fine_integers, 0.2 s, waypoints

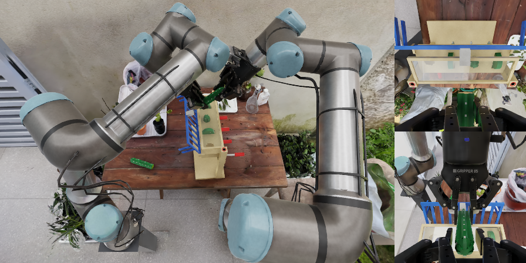R 383 -93 442, -5 55 -84, 100 7 -1, 40. L 380 -44 394, 4 -57 -82, 100 6 0, 27. Camera -134 -17 1036, 52 0 -85, 0 -100 0
38286,-9304,44220,-18177,-19447,-5327,4026,38042,-4433,39415,18046,19221,-5668,2706

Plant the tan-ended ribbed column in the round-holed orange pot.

38299,-9244,44221,-18179,-19468,-5354,2585,38044,-4430,39426,18052,19243,-5659,2589
